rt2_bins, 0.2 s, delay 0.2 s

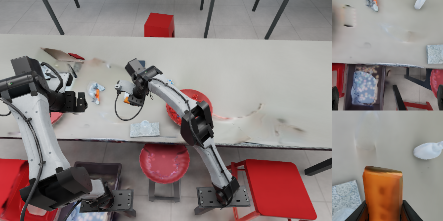R 406 141 155, 19 43 -88, 97 -22 10, 32. L 273 331 312, 45 0 -89, 1 -100 1, 98. Camera -113 4 844, 56 -2 -83, -3 -100 0

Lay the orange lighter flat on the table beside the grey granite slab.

0 114 141 119 125 134 121 181 128 128 128 128 128 128 0
